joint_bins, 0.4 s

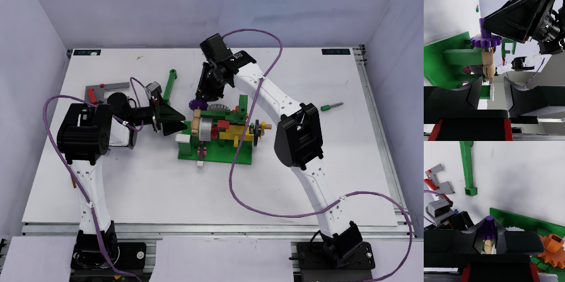R joints 34 143 139 -52 -6 46, 473 60 112, 38 39 -84, -9 -89 -45, 18. L joints -3 129 55 74 79 -89, 378 114 117, 15 -99 0, -1 0 100, 49. Camera -155 3 955, 48 2 -88, 0 -100 -2

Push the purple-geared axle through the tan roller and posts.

131 134 143 114 135 127 0 128 128 128 128 128 128 150
